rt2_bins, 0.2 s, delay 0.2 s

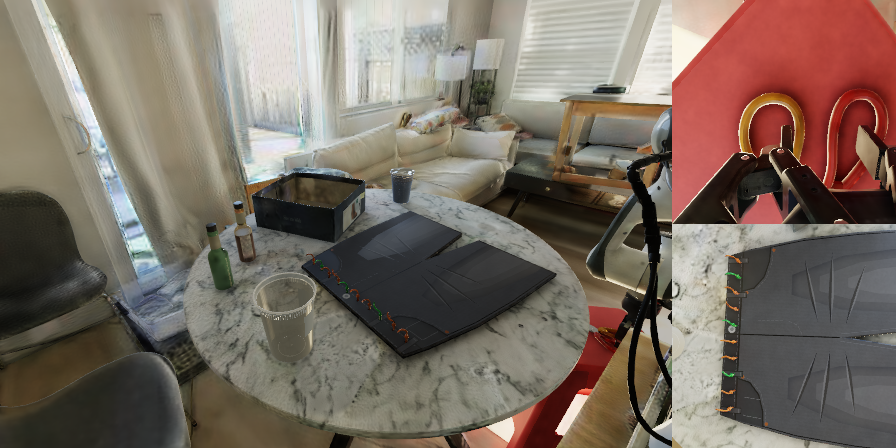R 163 -537 -239, -1 1 -100, 5 100 1, 52. Camera 112 516 515, 72 -53 -45, -61 -79 -3

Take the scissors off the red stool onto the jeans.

0 128 128 126 128 128 128 107
